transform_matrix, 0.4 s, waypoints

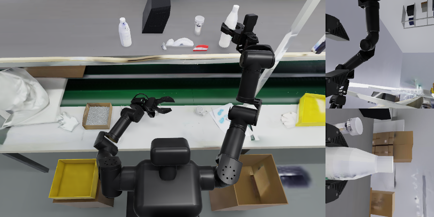R 777 -368 624, 96 18 -21, 18 -98 -1, 59. L 450 -52 304, -31 -85 42, 94 -34 0, 61. Camera -160 42 1263, 52 -3 -85, -3 -100 2
right matrix: 0.207 0.181 0.961 0.777 0.033 -0.983 0.178 -0.368 0.978 -0.006 -0.210 0.624; gripper: 0.059
left matrix: -0.146 0.939 -0.311 0.450 -0.397 -0.343 -0.851 -0.052 -0.906 -0.001 0.423 0.304; gripper: 0.061

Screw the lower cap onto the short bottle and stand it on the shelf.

right matrix: 0.207 0.178 0.962 0.783 0.032 -0.984 0.175 -0.368 0.978 -0.005 -0.209 0.618; gripper: 0.019
left matrix: -0.145 0.939 -0.310 0.451 -0.397 -0.343 -0.852 -0.052 -0.906 -0.001 0.423 0.304; gripper: 0.062
